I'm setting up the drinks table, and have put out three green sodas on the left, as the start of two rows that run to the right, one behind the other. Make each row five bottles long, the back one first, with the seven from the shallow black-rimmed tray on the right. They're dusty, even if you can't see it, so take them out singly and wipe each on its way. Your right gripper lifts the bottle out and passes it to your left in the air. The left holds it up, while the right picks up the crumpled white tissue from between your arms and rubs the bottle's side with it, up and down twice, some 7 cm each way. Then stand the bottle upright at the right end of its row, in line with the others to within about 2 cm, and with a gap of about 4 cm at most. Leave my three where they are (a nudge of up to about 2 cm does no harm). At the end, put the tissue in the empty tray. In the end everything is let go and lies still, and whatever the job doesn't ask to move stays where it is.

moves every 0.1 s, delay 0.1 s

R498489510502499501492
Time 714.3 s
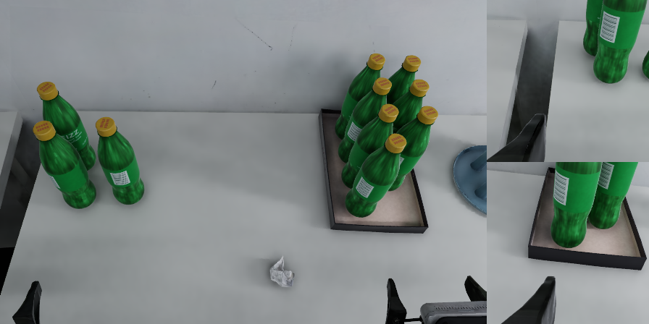C556 R574643298505536593599487500102 L422643295497534594600498504103

R495478520504498503492
R490461543509497506476
R487447562514496508480
R484450575517496509473
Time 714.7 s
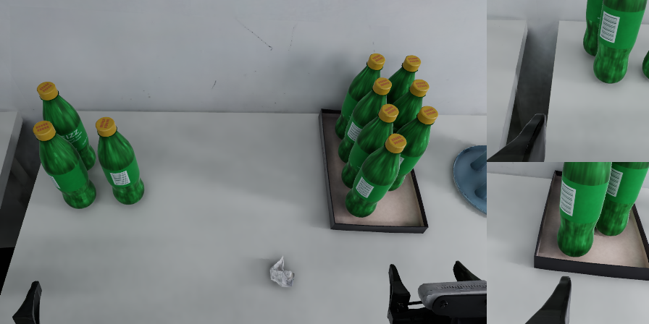C556 R572640305501537593599490503081 L422643295497534594600498504103

R483460580518497509481
R487475565515498508484
R490484548512499506492
R495490526508499504500
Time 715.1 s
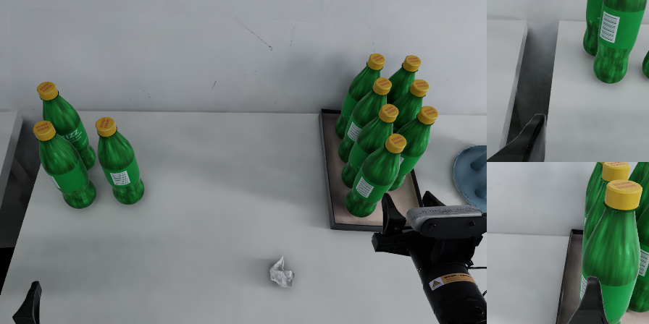C556 R567631328495525597600498506053 L422643295497534594600498504103

R497492513506499501500
R498493506504499501500
R499493504
R500494504
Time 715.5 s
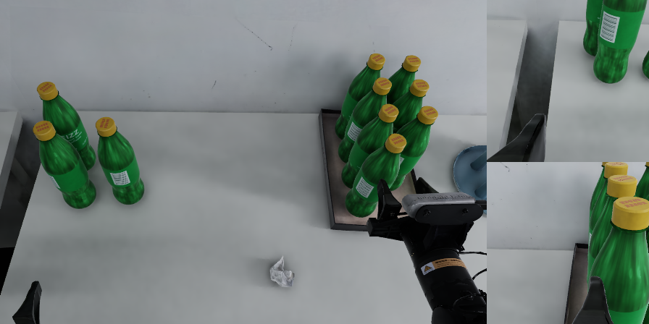C556 R566630332493521597600501507052 L422643295497534594600498504103

R500494504
R500495503
R501496502
R501498501
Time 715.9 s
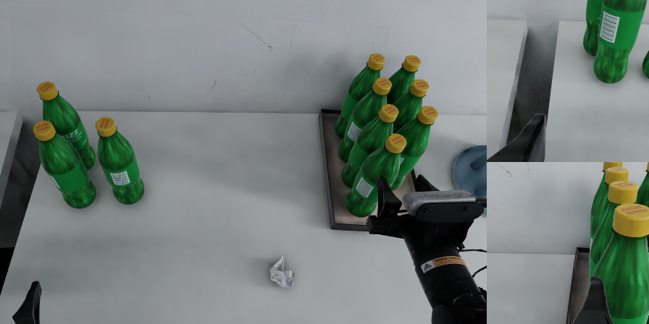C556 R566629333493520598600501507052 L422643295497534594600498504103

hold
hold
hold
R501504513
R501508526
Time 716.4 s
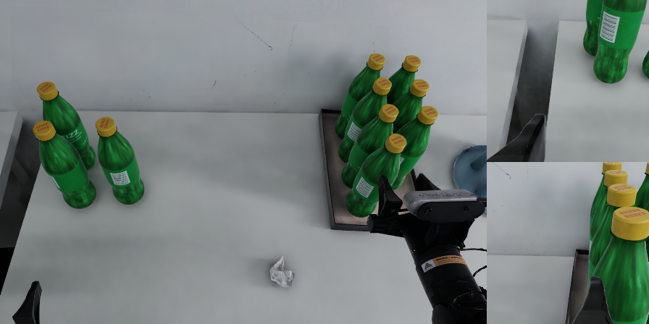C556 R566629333493519598600501507052 L422643295497534594600498504103

R500508535
R498507537
R498504529
R499503521
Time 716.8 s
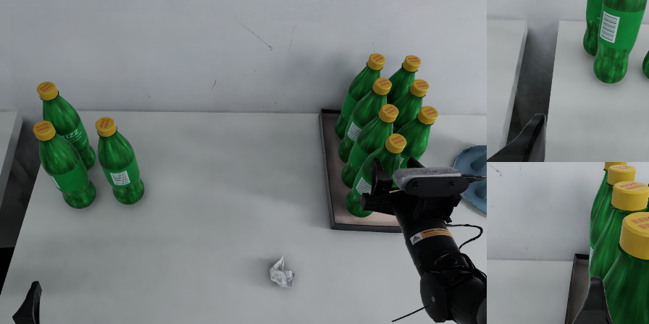C556 R566632344493520598600501507052 L422643295497534594600498504103

R499502511
R500501505
R500500502500500499460
R500499500500500500460
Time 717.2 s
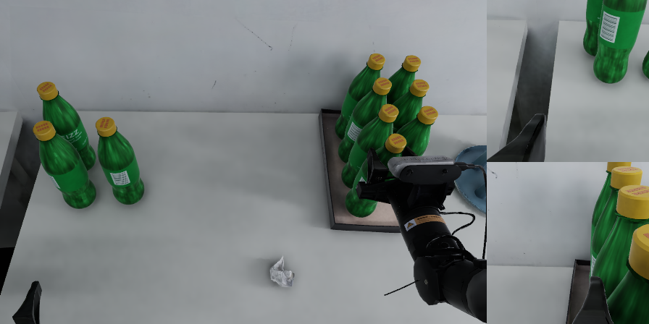C556 R566633349493520598600501507045 L422643295497534594600498504103

R500500500500501500462
R500500500500501500462
R499500500500500499462
R500485499 L506490501499504500500
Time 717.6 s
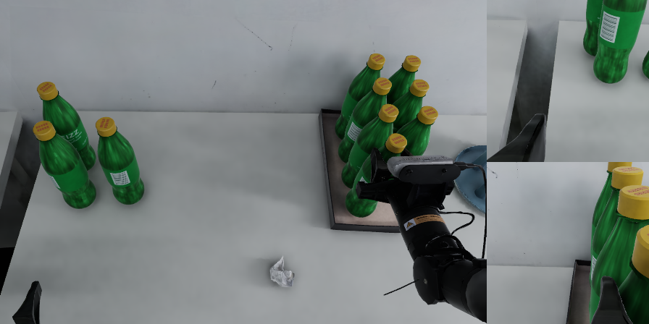C556 R566633349493520598600500507038 L422643295497534594600498504103

R499471499 L512480502497507500500
R498445498 L523460504495514500491
R497418500504500500490 L531446505493518500491
R482405493508495501490 L538441506492521501488
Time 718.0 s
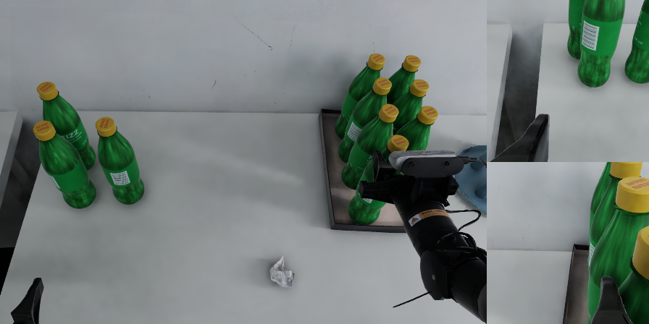C556 R566632347494532595600500506038 L427636295506537593600499494097

R467398485514490502490 L540442507491522502492
R448418472515483503490 L543445507490522503490
R436440462514478503490 L546447507490523502493
R429455456513474504490 L550450506490523503490
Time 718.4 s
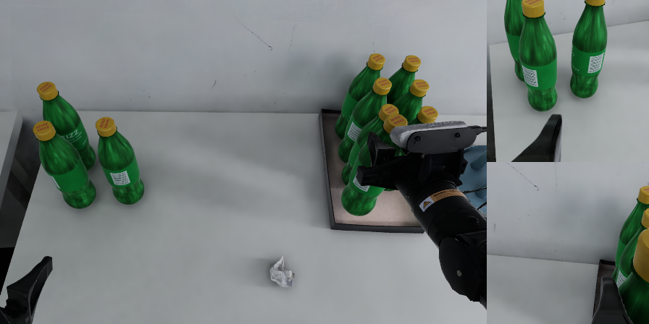C556 R555614341482532593598500519038 L440616298527546585595500470083

R428461454512472504490 L553452505491523503492
R428461453512472505490 L555455503491522504489
R429459453512471507490 L556458502492521505493
R429456453513471508490 L558463498492521506490
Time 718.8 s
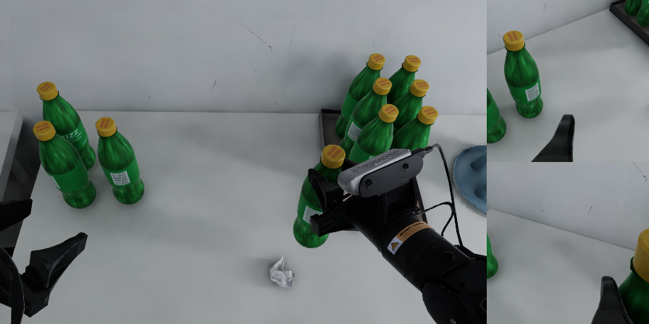C556 R530614324453534581587501550038 L458599299546555570584499445070

R429456453512472510490 L560466495492521506493
R431455454511473510490 L560471490493520506490
R431454457511475511490 L560475487493519506493
R446452469511482513490 L547483487495515506494
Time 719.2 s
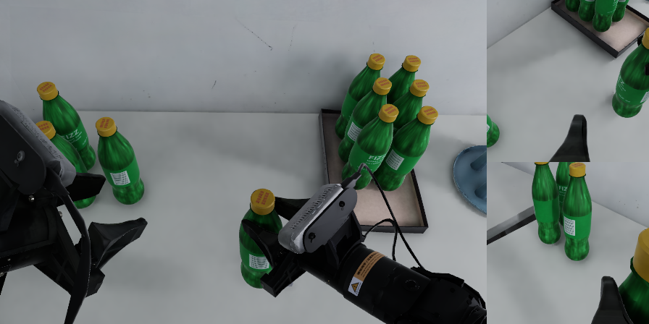C556 R508615307429536560565501576038 L478587298557563552568499426058

R460452480511488514490 L533490490496510504500
R478451493510495514490 L517496494498505503500
R489451501510498514490 L508497497
R494452504510500514490 L504499499
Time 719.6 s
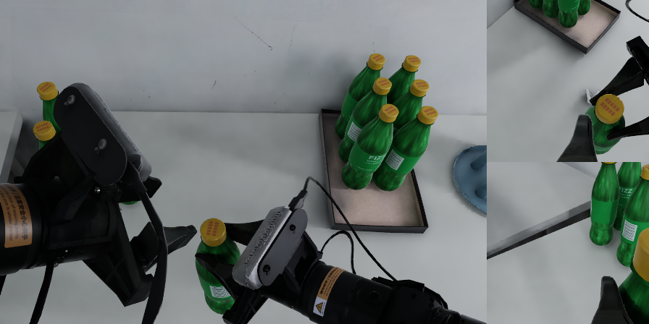C556 R496615299420536549553501585038 L489585295560568543559500419054

R496453505510501514490 L503499500
R496453505509501514490 L502499500
R496453505509501514490 L502499500
R497458504509501513490
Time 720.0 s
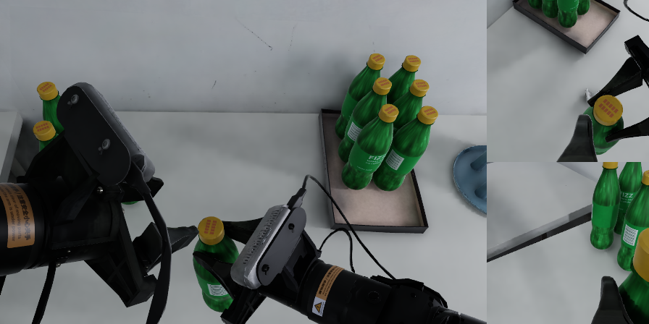C556 R495613299420534549552501585038 L489584295559568543559500419054

R499467503507501511490
R500479501504501507490
R500491500502500503490
hold
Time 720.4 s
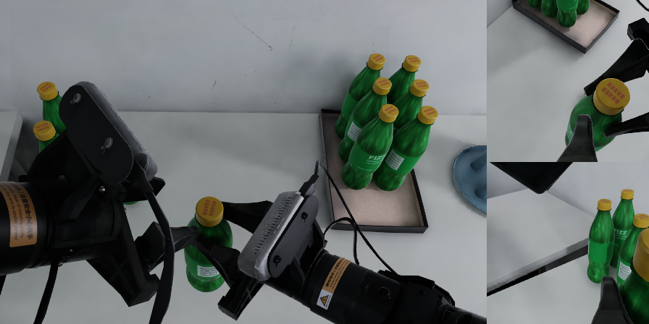C556 R494603300417522552553501585038 L490584295559568542559499419054

hold
hold
hold
hold
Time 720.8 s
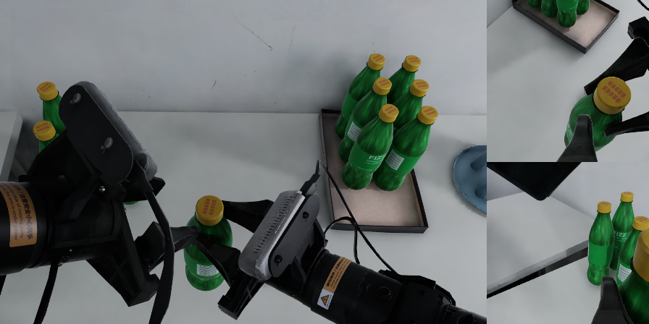C556 R494603300417522552553500585038 L490584295559568542559499419054

L508510506498500501500
L515521512497500503500
L521528517498500502500
L524531519
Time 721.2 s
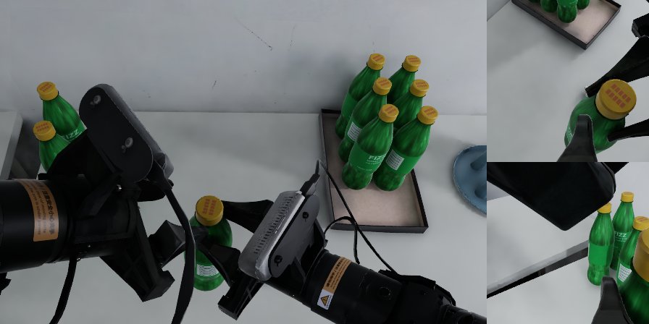C556 R494603300417522552553500585038 L492588297558571541559499419054

L520525516
L515517512
L509509508
L505504505
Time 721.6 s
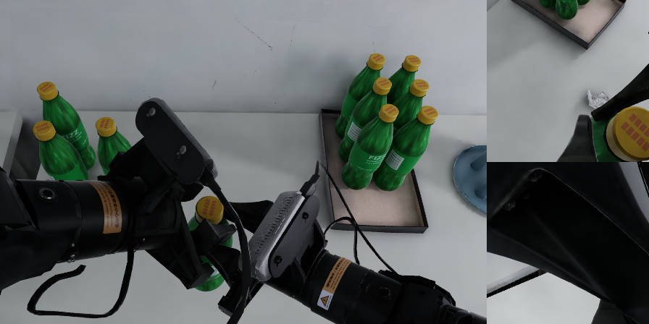C556 R494603300417522552553500585038 L498596301557572540558500419054

L503503503500500499460
L501503502500500499460
L501502502500500499461
L501502501500500499473
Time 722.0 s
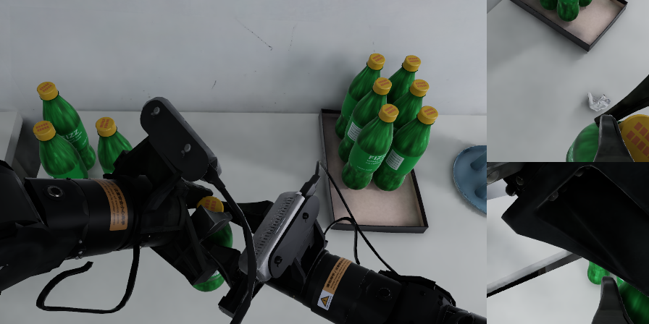C556 R494603300417522551553500585038 L499596302557571541559500419028

L501502501500500499473
L501502501500500499473
R501510500498500496490 L503493502502500497490
R502520499496500493490 L505484503504500494490
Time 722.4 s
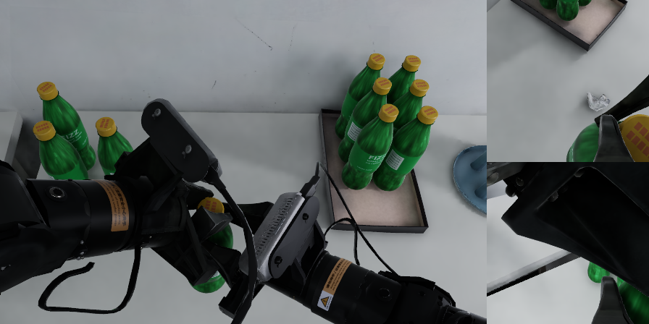C556 R495604300417522551553501585038 L499597302557571541559499419028

R503530498494500489533 L506477504506500491490
R504539497492500486533 L507470505508500489490
R504542496491500485533 L508467505509500488490
R505553495488500483514 L507460505510500487490
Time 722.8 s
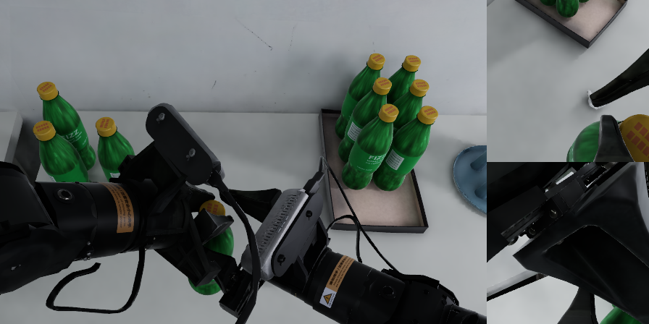C556 R495601301417520552553499585067 L499599302556572540559499419028

R521550482488498483500 L504458507510499487490
R537545469488497483500 L500459509509498488490
R541569482483503475500 L491461514508495489490
R538596502477509466500 L484463519507492491490
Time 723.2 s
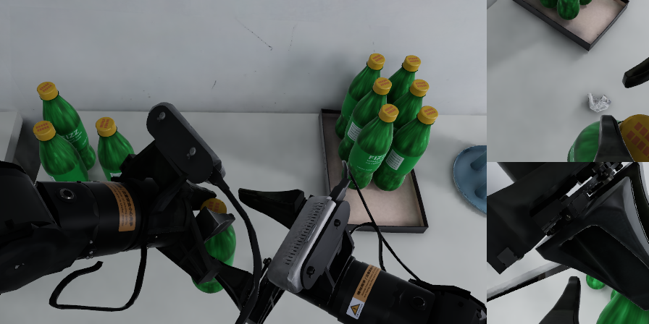C556 R501598296416519551552500585075 L499599303557572541560498420028

R535620519471514458500 L472465525505489492490
R537630525468516455500 L464466528504486493490
R543634520464516454500 L459466527504485494490
R549630513462516456500 L458465524505485494490
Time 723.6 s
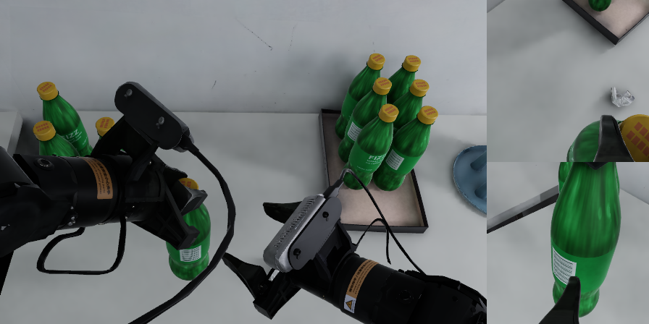C556 R508619304432549555563499578075 L489600311549575545570496429028

R555622501461515459500 L467464518506488493490
R560614491460514462500 L476463511507492493490
R555595482464511468500 L488461505509496492490
R549576475468508474500 L497460501510499492490
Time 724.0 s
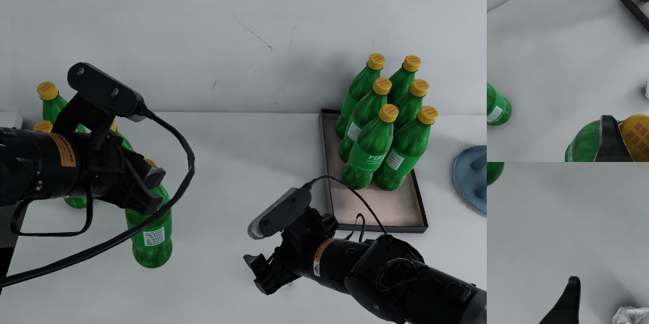C556 R518647312460580545574499567075 L478602318540578547580495440028

R538555472475504480500 L501460500511500492490
R531542472480502484500 L502461500511500492490
R527536471482501486500 L501461501511500492490
R526535471483501487500 L501461501511500492490
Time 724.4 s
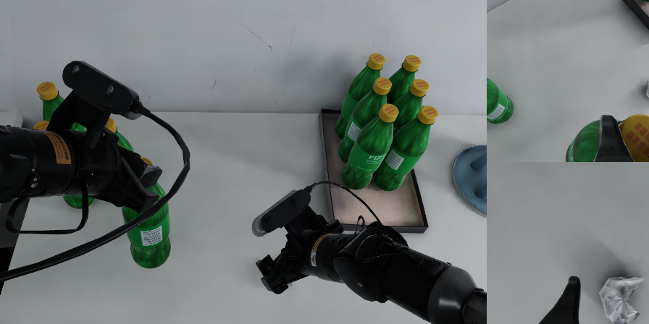C556 R522654312469587538577499564075 L477601318541578548580495440028

R526535471483501487500 L501466501510500493490
R526535470483501487500 L502477501507500495490
R524531472484501488500 L502489502504500497490
R519522477488501490500 L502497502
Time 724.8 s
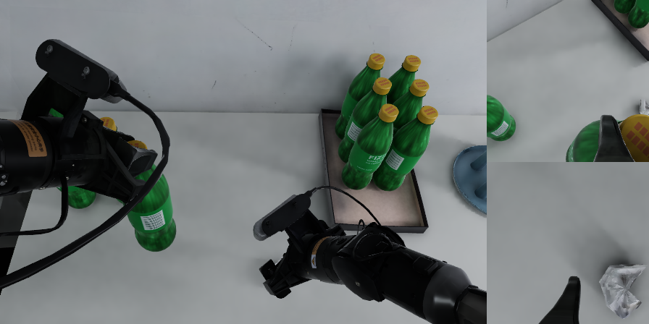C556 R525658310473590533577500563075 L477592317545571554580495440028

R513513484492501493500 L502500501
R508507490495501496500
R504504494497500498500
R502501497
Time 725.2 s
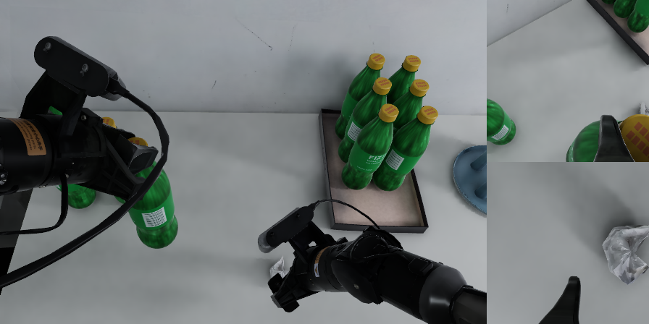C556 R528662306479594526578500563075 L477591318546570555580495440028

hold
hold
hold
hold
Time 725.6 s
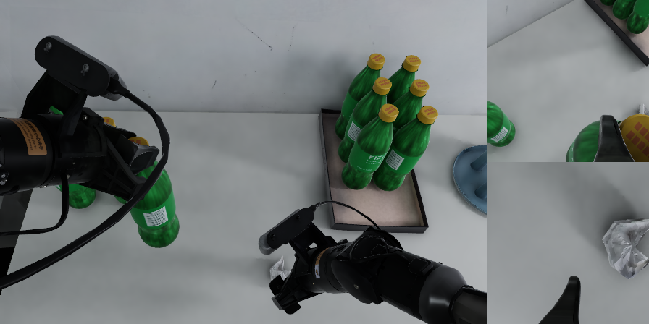C556 R529662305480595525578500563075 L478591318546570555579495439028

hold
hold
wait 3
R496510507500501500495
R492521514500501500495
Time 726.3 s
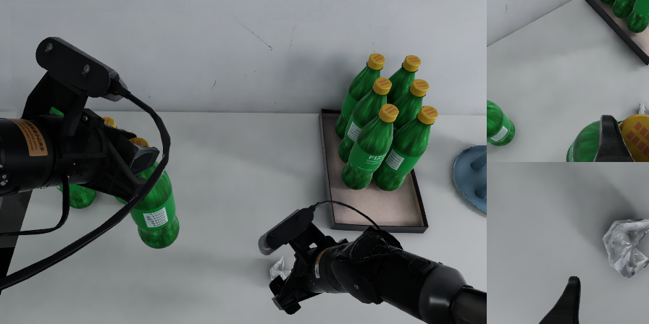C556 R529663305480595525578500563075 L478592318546570554579495439028

R489531517501501501494
R487534518
R489527515503500502500
R492520510
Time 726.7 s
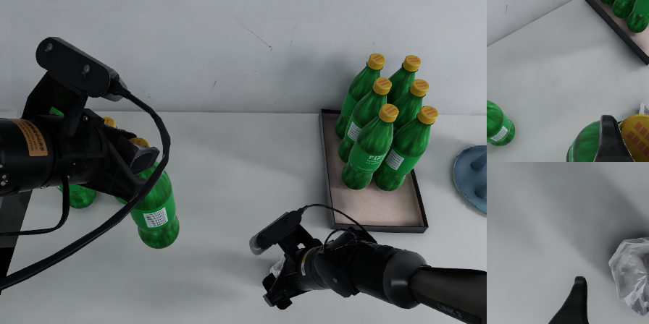C556 R527673309481595524578500563069 L478592318546570554579495439028

R496511506
R497506504
R498502503501501501495
R499501502501501501495
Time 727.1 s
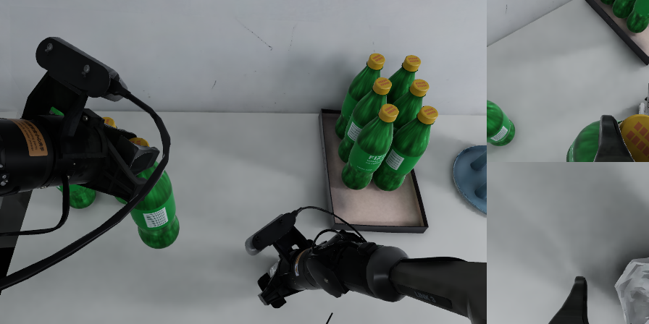C556 R525677310480595524578500563068 L478592318546570554579495439028

R499501502501501501490
R499501502501500501490
R499501502501500501490
R499500501500500500490
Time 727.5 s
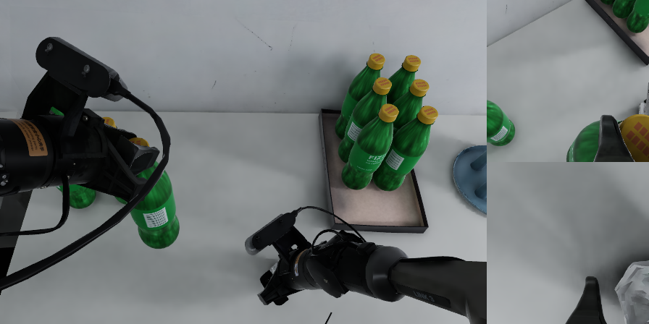C556 R525677310480595525578500562053 L478592318546570554579495439028

R500500501500500500490
R500500500500500500490
R500500500500500500490
R500500500500500500490
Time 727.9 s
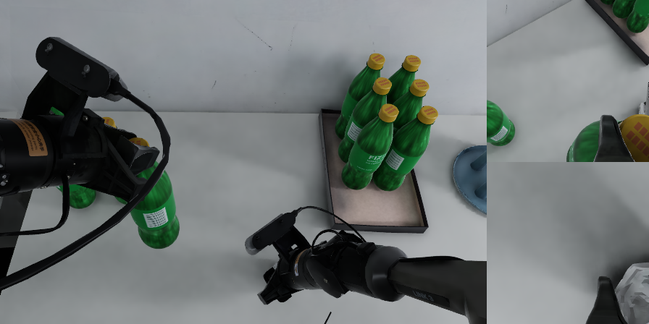C556 R525677310480595525578500562040 L478592318546570554579495439028

R500500500500500500490
R500500500500500500490
R500500500500500500490
R500500500500500500490
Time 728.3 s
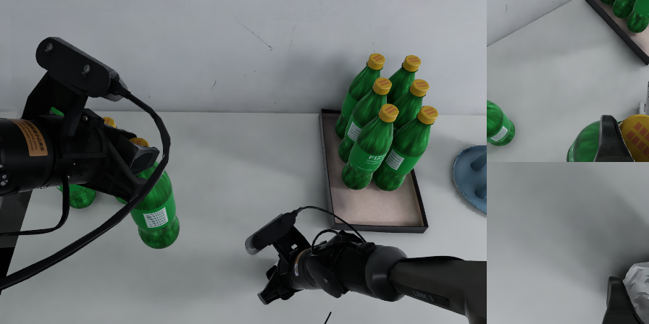C556 R525677310480595525578500562030 L478592318546570554579495439028

R500500500500500500490
R500500500500500500495
R500500500500500500495
R499486500500500500495
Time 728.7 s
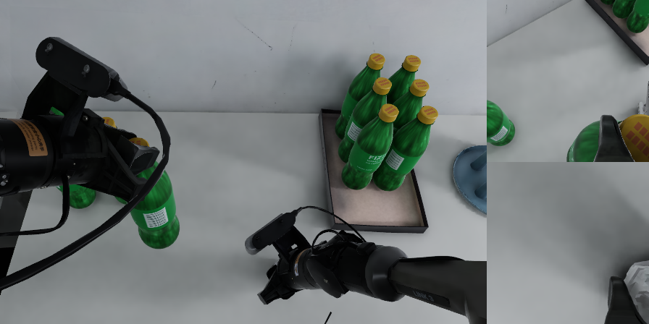C556 R525677310480595525578500562029 L478592318546570554579495439028

R497471499500500500505
R475463503511495510500
R453462507523489521500
R439457503531485530500
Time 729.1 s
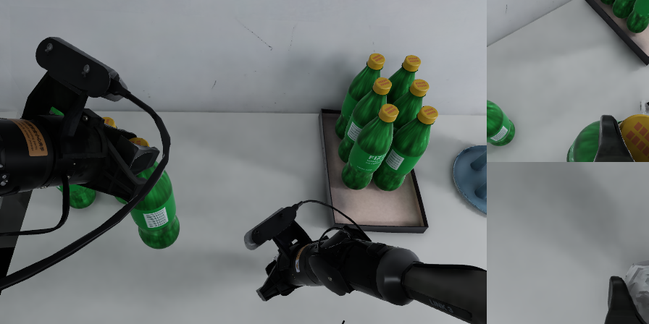C556 R522670311475592530577501564029 L478592318546570554579495439028

R436449498535484534500
R441437487533484537500
R447428479533484539500
R455434482527487535500
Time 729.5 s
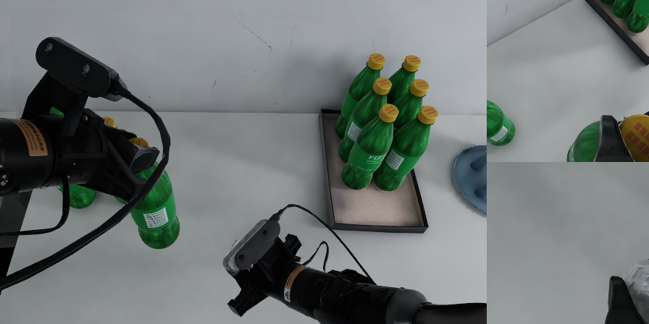C556 R503656309439562550564501577029 L478592318546570554579495439028

R461442488522490530500
R465461501516494521500
R467478509510497514500
R472488511507498509500
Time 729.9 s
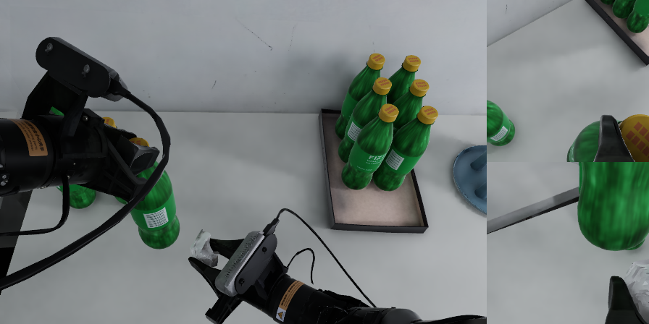C556 R490641307420529553556501583028 L478592318546570554579495439028

R478490509505499507500
R487491505504499504500
R492492501503499503500
R494492500502499502500
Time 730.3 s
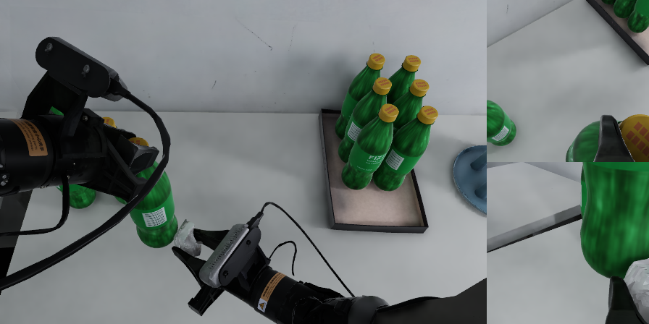C556 R485641310419523554556501583028 L477592318545570555579496439028

R495491500502499502500
R495492499502499502500
R495492499502499502500
R495492500
R497494500
R498495500
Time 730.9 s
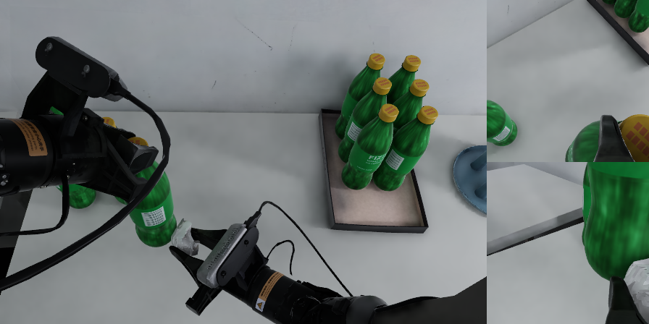C556 R484640310419522554555501583028 L477592318545570555579497439028

R499497500
R499497500
R499497500
R499497500
R499498500
R499498500
R499498500
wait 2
R501492500500500501504
R501486499
R502472499
